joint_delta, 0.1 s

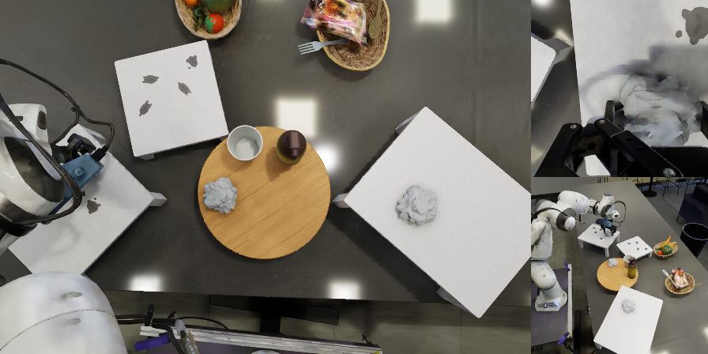R joints 28 22 16 -101 -5 122 -6, 471 438 120, -3 1 -100, -76 64 3, 78. Camera 425 20 899, 8 2 -100, 8 -100 -1

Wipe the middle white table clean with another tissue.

R514510496501481517527460
